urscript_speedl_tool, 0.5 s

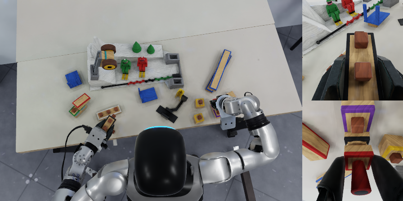R 256 954 298, -2 94 33, -98 5 -19, 30. L -160 938 210, 45 34 83, 83 18 -53, 31. Camera 1013, 0 95 31, 100 0 0

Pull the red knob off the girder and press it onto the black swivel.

speedl(in_tool([0.018, 0.002, 0.016, -0.05, 0.10, -0.06]), a=5) # right
rq_move(202) # right
speedl(in_tool([0.000, 0.000, 0.000, 0.00, 0.00, 0.00]), a=5) # left
rq_move(200) # left
